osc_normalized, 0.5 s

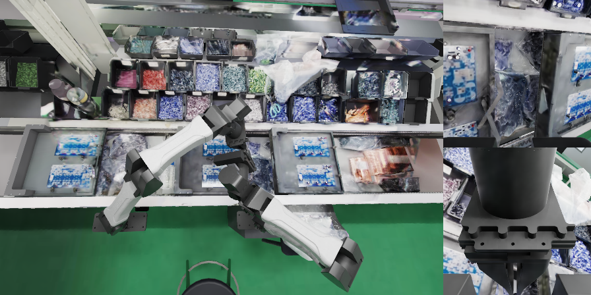R 242 -205 247, 93 -15 -33, 5 -86 52, 23. L 262 -202 247, 5 -52 -85, 5 -85 52, 3. Camera 36 -67 956, 31 -6 -95, -1 -100 6

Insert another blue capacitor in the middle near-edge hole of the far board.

[0.000, -0.004, 0.002, 0.006, -0.002, -0.003, 1.00, -0.004, -0.005, 0.006, 0.003, 0.003, 0.000, 1.00]
